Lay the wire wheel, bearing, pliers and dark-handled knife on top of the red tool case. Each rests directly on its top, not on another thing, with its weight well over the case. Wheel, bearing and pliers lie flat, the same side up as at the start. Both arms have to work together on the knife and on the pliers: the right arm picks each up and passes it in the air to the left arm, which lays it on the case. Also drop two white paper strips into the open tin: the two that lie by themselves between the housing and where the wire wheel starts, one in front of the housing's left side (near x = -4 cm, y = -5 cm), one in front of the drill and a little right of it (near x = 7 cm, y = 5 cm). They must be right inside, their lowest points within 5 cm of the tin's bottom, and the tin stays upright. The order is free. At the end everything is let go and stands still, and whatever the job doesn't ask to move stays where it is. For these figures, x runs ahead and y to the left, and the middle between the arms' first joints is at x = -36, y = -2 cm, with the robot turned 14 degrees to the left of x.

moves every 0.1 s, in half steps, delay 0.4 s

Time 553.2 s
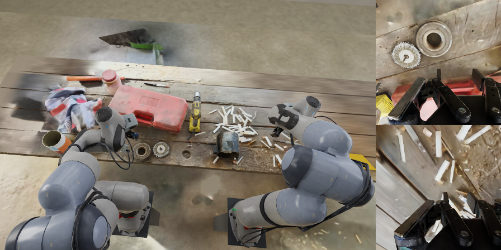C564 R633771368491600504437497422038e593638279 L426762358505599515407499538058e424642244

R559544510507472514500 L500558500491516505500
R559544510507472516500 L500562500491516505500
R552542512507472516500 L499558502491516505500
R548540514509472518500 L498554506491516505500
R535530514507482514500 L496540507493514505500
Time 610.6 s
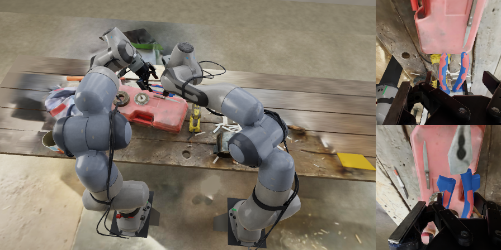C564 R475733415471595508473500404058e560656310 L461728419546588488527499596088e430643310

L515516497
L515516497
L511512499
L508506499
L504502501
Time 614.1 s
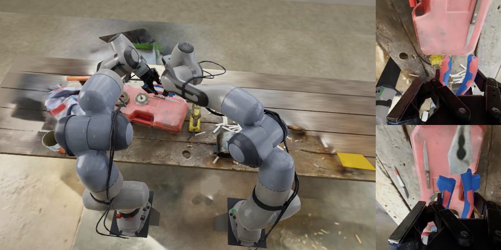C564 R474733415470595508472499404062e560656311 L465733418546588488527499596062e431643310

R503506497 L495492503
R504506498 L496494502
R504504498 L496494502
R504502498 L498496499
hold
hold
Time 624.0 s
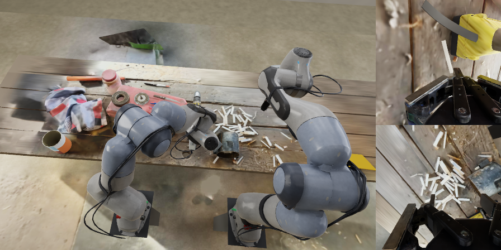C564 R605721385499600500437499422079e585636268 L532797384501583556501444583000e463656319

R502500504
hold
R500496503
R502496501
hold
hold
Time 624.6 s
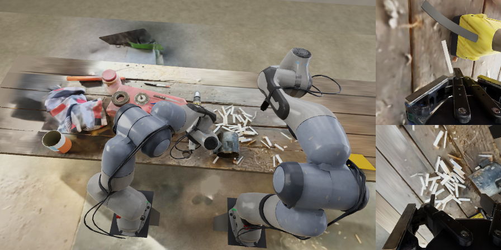C564 R605722385499600499437499422079e585636269 L532797384501583556500444583000e463656319

hold
hold
hold
hold
hold
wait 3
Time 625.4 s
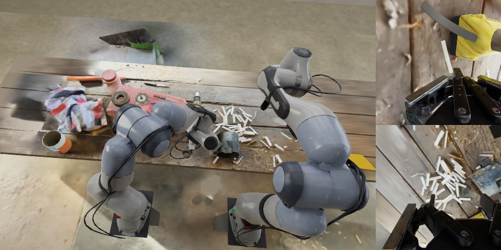C564 R605721386500600500437500422079e585636269 L532797384501583556500444583000e463656319

hold
L502504517
L501508530
L504510539
L508512540
L511518537
L511526530
L512530523
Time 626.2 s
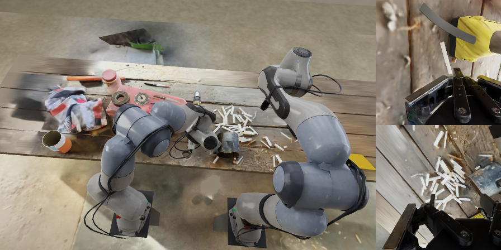C564 R605721386499600499437499422079e585636269 L531797385500583556501444583000e463656319

L513534519
L513536516
L513534516
L513534516
L514532514
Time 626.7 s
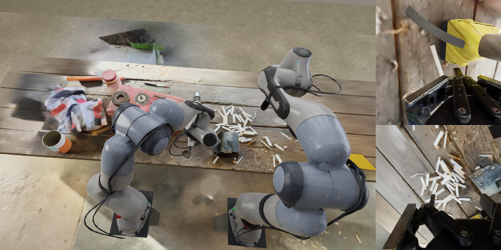C564 R605721386499600499437499422079e585636269 L530797389500582557501443582000e462657321

L513530513
L513530513
L513530513
L513528513
L513526513
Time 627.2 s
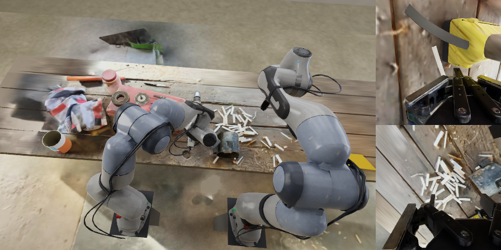C564 R605721386499600499437499422079e585636269 L530799389500582557502443582000e463658322

L514524511
L514522511
L512520510
L511516506
L509508502
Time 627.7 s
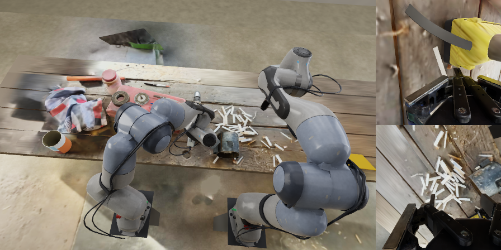C564 R605721386499600499437499422079e585636269 L530800389500583556503444583000e463659323

L503506497
L498506493
L495506493
L495506493
L495506493
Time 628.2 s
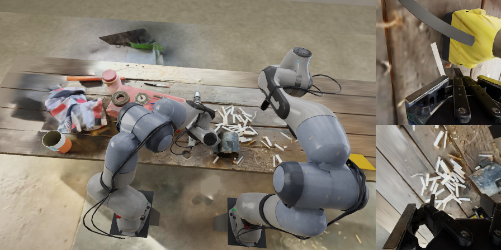C564 R605721386499600499437499422079e585636269 L532802391501582557501443582000e464661324

L490506474
L485508456
L480508437
L472508417
L465506404
L459508399495498503500
L455510400495498503500
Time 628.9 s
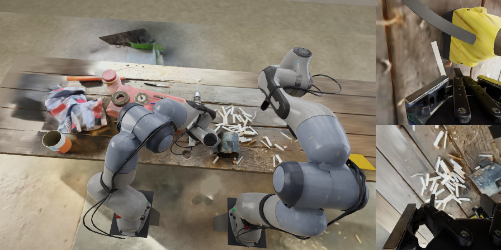C564 R605721386499600499437499422079e585636269 L533802391502582558500442582000e465661323

L453512404496498505500
L451512405496498505500
L451506399496498505500
L451506399495498506500
L452508408495498506500
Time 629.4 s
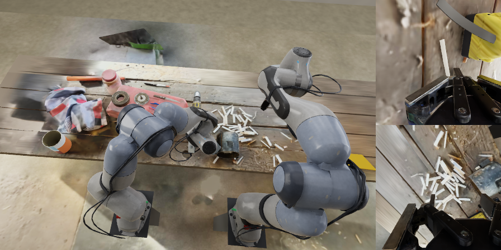C564 R605721386499600499437499422079e585636269 L531802379503582557500443582000e465657319

L453510419498498506500
L457508439498498506500
L459508443498500506500
L461510447496500505500
L461510447496500505500
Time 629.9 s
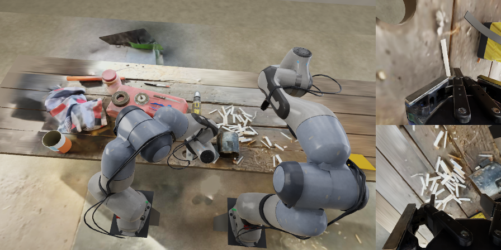C564 R605721386500600499437499422079e585636269 L529802368503582557499443582000e465654315

L461510444496500505500
L461512444495500506500
L461514444495500506500
L461514447495498506500
L463514451495498506500
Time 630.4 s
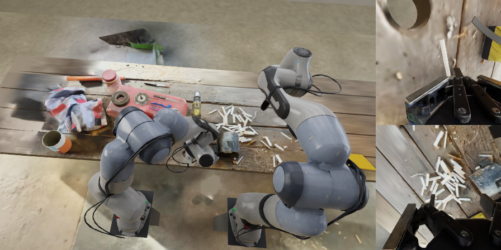C564 R605721386500600499437499422079e585636269 L527802365503582558499442582000e464653313

L463514454495498506500
L465514455495500506500
L465516458495500506500
L500500500500500500500
hold
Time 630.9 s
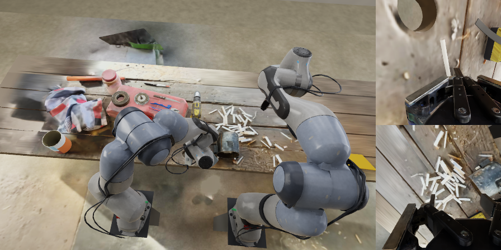C564 R605721386500600499437499422079e585636269 L527802363503582557499443582000e464652312

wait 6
L501468506
L501434511
L500434510485498493500
L498436509472494487500
L488444505464492481532
L476456501463492479532
L470466493463492479531
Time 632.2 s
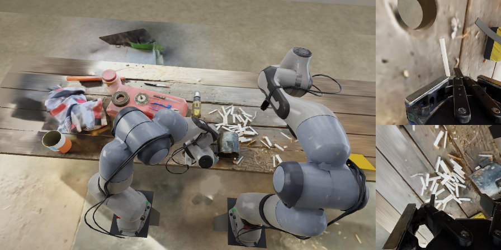C564 R605721386500600499437499422079e585636269 L528799363505585553497447585000e462652313

L466472485461492481517
L467472480461492481500
L468470479463494479500
L468470479465494479500
L465474479465494479500
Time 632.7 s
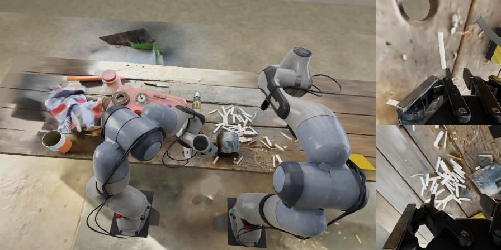C564 R605721386500600499437499422079e585636269 L527797363514594531486471595032e454650315

L476494485476496485500
L486516491486498491500
L498530493494500498500
L512530492
L511518499
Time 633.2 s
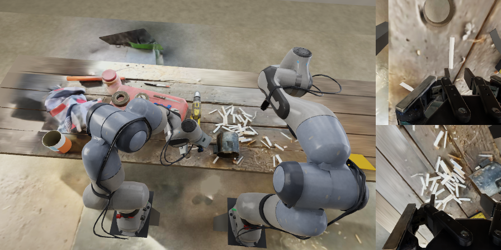C564 R605721386500600499437499422079e585636269 L523794360526596508478498597032e443650320

L508510509
L504508514
L500508516
L501508514
L500506513
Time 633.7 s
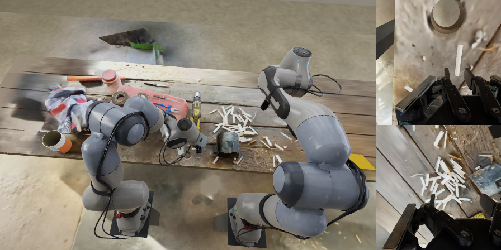C564 R605721386500600499437499422079e585636269 L524799357527596504479502598032e442653324

L503504513
L501502514
L500500513
L498496514
L497494513
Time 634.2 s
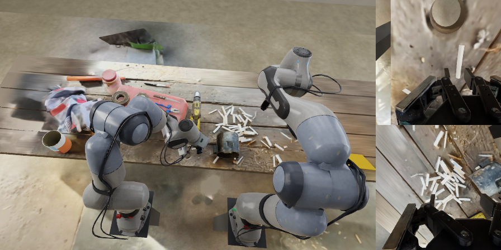C564 R605721386500600499437499422079e585636269 L525801357527596504479502598032e444654325

L497494513
L495494512
L497494510
L495494506
L495494503
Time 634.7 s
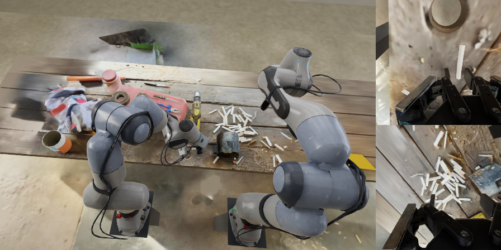C564 R605721386500600499437499422079e585636269 L525802358527596504479502598032e445655325

L493494502
L493494502
L494494501
L496494499
L495496496
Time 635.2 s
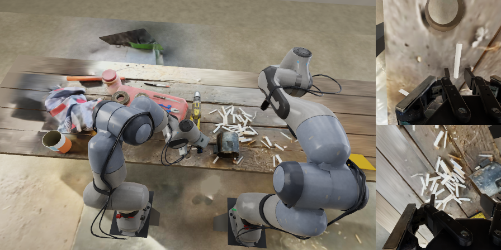C564 R605721386500600499437499422079e585636269 L525802359527596505478501598032e446655325

L495498496
L495500493
L497500495
L498500496
hold
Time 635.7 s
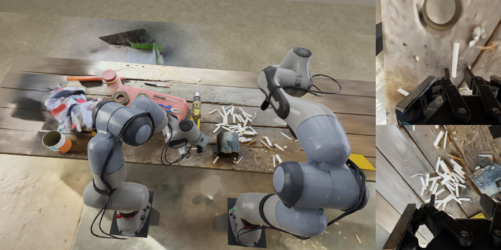C564 R605721386500600499437499422079e585636269 L525801360527596506478500598032e446654325

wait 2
L502504501
L503508500
L503508500498500499495
L502508501498500499495
L503506503498500499490
L502508504498500499495
L502508504498500499490
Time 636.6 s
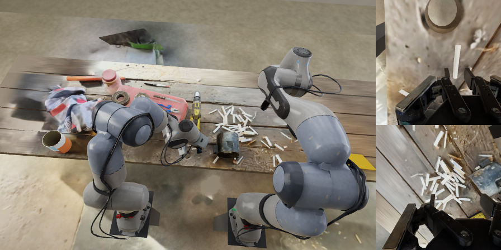C564 R605721386500600499437499422079e585636269 L525801359526596506478500598032e446654324

L502508504498500499495
L503508503498500499478
L503506503498500499483
L504506501498500499484
L504506501498502499495
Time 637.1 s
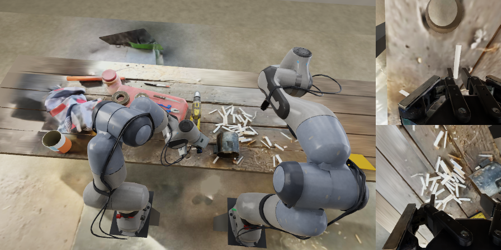C564 R605721386500600499437499422079e585636269 L524801359526596506478500598017e446654324

L504506501498502499495
L504506501500502497495
L504506501
L504506501
L504506501
L504506501
L504506501
L504506501
L504506501
L504506501
L504506501
L504506501
L504506501
L504506501
L495482493495494512495
L484458484491488526495
L467430478487482541495
L448406475487480547495
L416390485491482545495
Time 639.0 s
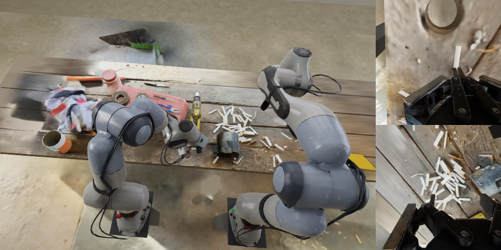C564 R605721386500600499437499422079e585636269 L524802359526596506478500598005e445653323

L390388495495484540495
L367396501498488534495
L354406506497490529495
L359424507499492523495
L370438506503494518495
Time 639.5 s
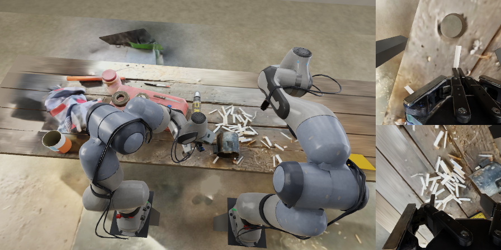C564 R605721386500600499437499422079e585636269 L517789355501600496464504593005e443646313

L385446504503494515495
L394454506504494511495
L395456511504494508495
L398458514502494507495
L397460518502494504495
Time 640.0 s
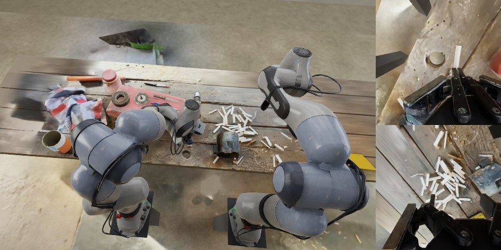C564 R605721386500600499437499422079e585636269 L496776359489599491457503590005e444639292

L398462519503494503495
L404464519
L404468519503496500495
L405470520503494497495
L407470521504494495495
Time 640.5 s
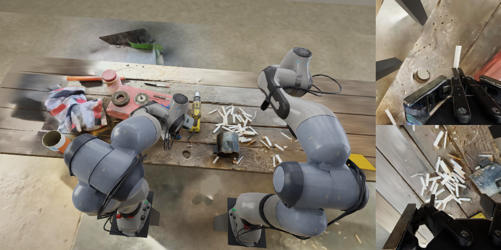C564 R605721386500600499437499422079e585636269 L478770363485598491453501588005e445637281

L407472521504494495495
L408472520505496494495
L411474520505496494495
L411476517505496494495
L409476516508494494495
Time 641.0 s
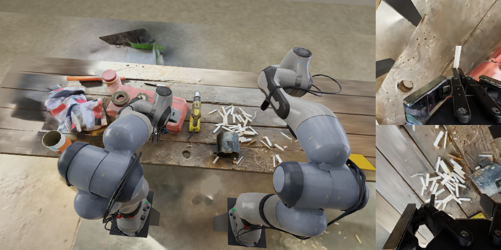C564 R605721386500600499437499422079e585636269 L461766370486599491448500586005e444637279

L410478514508494494495
L409478510509494492495
L407480506512496492495
L409480503512496492495
L409482500512494492495
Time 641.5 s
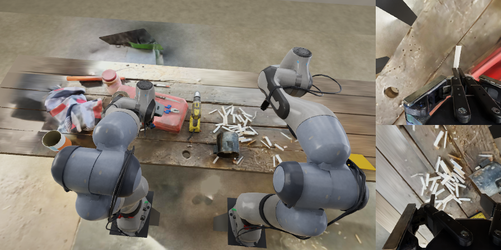C564 R605721386500600499437499422079e585636269 L444764376490599492444501583005e442636279

L412482497512494492495
L413482495513494490495
L413482493513494490495
L411484491513494490495
L414484491513494490495
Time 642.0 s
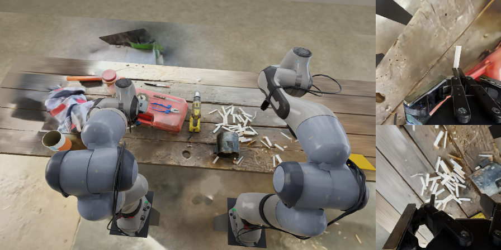C564 R605721386500600499437499422079e585636269 L425762379494600495439500580005e439636279

L415484489513494490495
L415486489515494489495
L418488489515494489495
L416490488515494489495
L415492489515494489495
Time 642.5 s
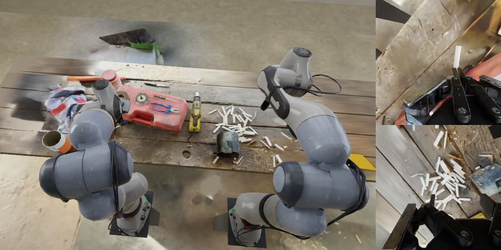C564 R605721386500600499437499422079e585636269 L407761378499600500435500576005e436636279

L418494492515494489495
L416496495515492489495
L413496498515492489495
L413496501515494489495
L411496501513494487495
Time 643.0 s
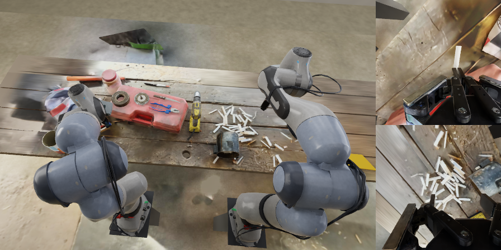C564 R605721386500600499437499422079e585636269 L389759375504600506430499572005e432636279

L409498503515494489495
L411498501513494487495
L411498501513494487495
L411496501513494487495
L413494501513494487495
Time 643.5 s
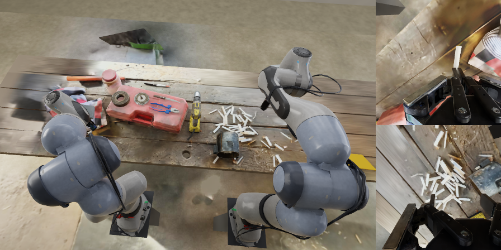C564 R605721386500600499437499422079e585636269 L372759372509599513426498567005e427636281

L412492500513494487495
L411492501514494486495
L411492501516494487495
L409496503515496489495
L408500501513496490495
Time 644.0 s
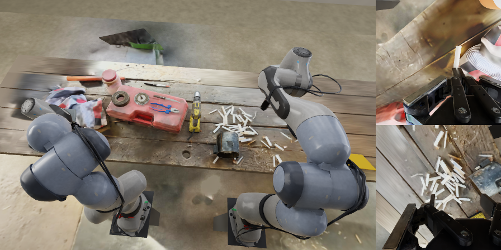C564 R605721386500600499437499422079e585636269 L354760369514597519421499562005e420637286

L409500503513498490495
L408504504512498492495
L408508504511500493495
L412510505511500493495
L437506510509500495495
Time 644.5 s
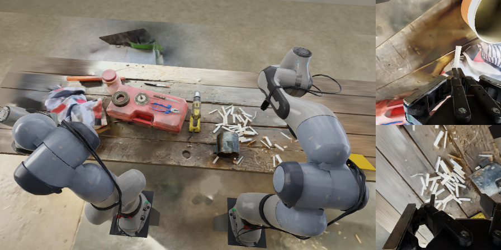C564 R605721386500600499437499422079e585636269 L335760366518595526418500557005e410640292

L447506511509502495495
L456504513508502496495
L460500511508504496495
L463498511510504498495
L468498510510504498495
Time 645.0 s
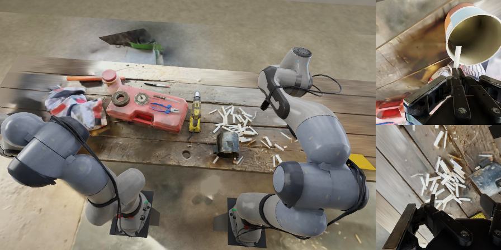C564 R605721386500600499437499422079e585636269 L322764364520594527417501555005e402644297

L474496510508502499495
L478496511508502499495
L480494512508502499495
L481494510510504498495
L481494510510504498495
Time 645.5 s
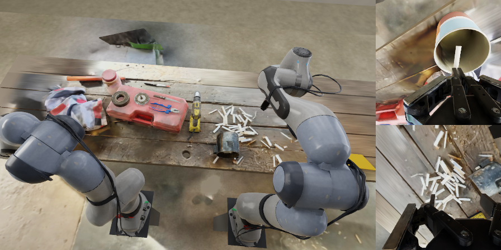C564 R605721386500600499437499422079e585636269 L315766364520594528417502555005e397647300

L487492510510504498495
L491490511508502499495
L495488512508502499495
L498488512508502499495
L500488513508502499495
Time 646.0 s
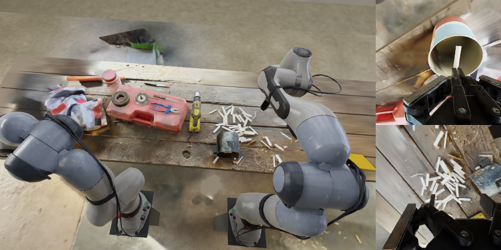C564 R605721386500600499437499422079e585636269 L312767363520594528417501555005e395649301

L500488513508502499495
L500490510507502498495
L501492506
L500496503
L500498500
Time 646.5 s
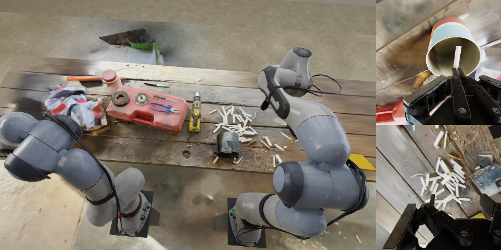C564 R605721386500600499437499422079e585636269 L311766364520593530417500556005e395649301

hold
hold
hold
L500502500500500500527
L500502500500500500527
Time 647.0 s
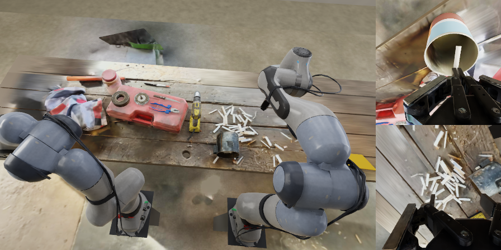C564 R605721386500600499437499422079e585636269 L311765365521593531417500556005e395649301

L500502500500500500527
L500500500500500500514
hold
hold
hold
hold
